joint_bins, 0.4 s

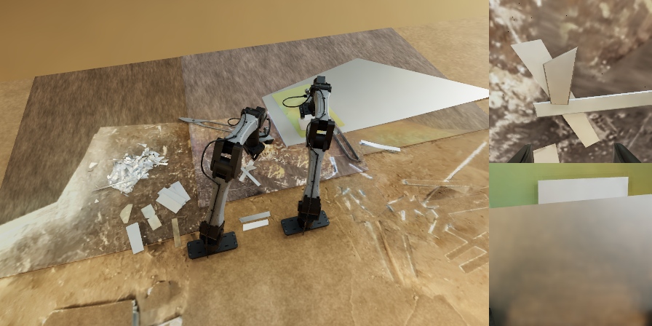R joints -23 146 148 -74 -4 -15, 517 -410 102, 31 -5 -95, -13 -99 1, 79. L joints -37 124 114 -80 1 32, 332 -53 112, -1 -1 -100, -93 -36 1, 40. Camera -450 184 1130, 58 -15 -80, -24 -97 0

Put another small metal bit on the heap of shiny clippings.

128 127 126 130 128 128 193 128 128 128 128 128 128 105
